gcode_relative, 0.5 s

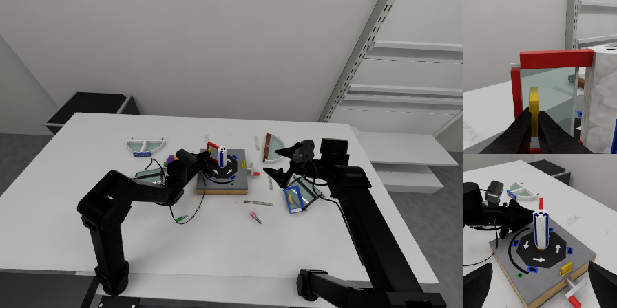R 326 -176 253, 50 78 -38, 84 -55 -1, 87. L 458 57 118, 83 -56 1, -56 -83 -1, 8. Camera -59 -33 739, 64 -1 -77, 2 -100 3

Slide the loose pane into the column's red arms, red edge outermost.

T1 G91 G1 X0.0 Y0.0 Z0.0 A0.0 B0.0 C0.0 S87.6
T2 G91 G1 X-6.8 Y-9.7 Z-0.4 A0.0 B0.3 C-1.0 S0.0
